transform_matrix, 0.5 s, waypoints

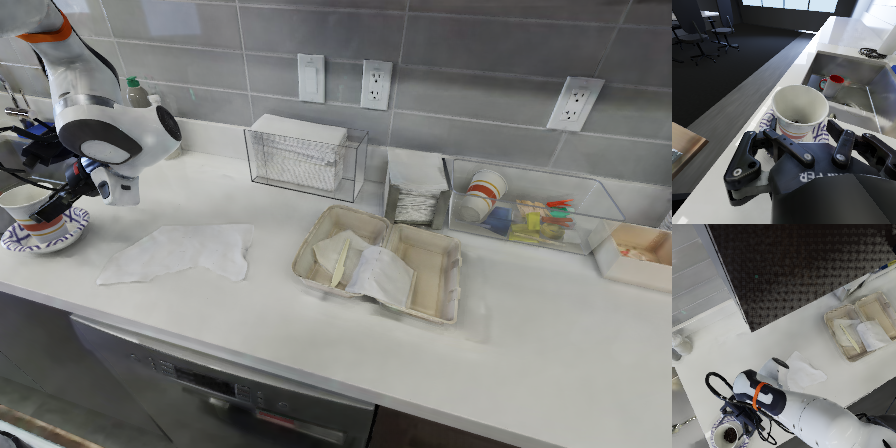R 383 366 257, -33 80 -51, 92 39 1, 88. Camera 26 -362 667, 75 21 -62, 29 -96 3
matrix: -0.208 0.920 -0.331 0.383 0.462 0.391 0.796 0.366 0.862 0.013 -0.506 0.257; gripper: 0.088

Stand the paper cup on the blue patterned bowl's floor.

matrix: -0.201 0.914 -0.352 0.398 0.457 0.406 0.792 0.317 0.866 -0.002 -0.499 0.316
